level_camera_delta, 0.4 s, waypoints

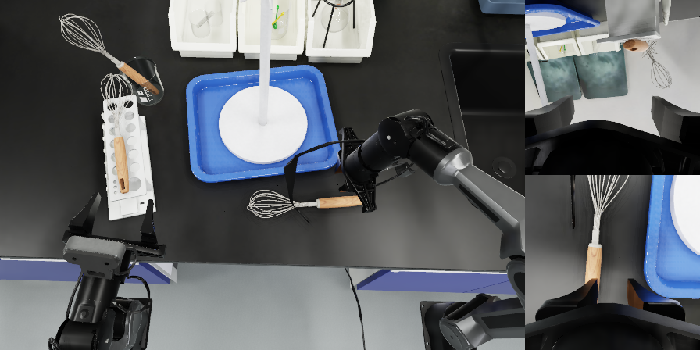R 166 722 305, -23 97 5, -19 -10 98, 32. L -240 647 226, 11 4 99, -99 -12 11, 86. Camera 807, 1 92 40, 100 -1 0

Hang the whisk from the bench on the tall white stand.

R491529481488509502499 L500500500
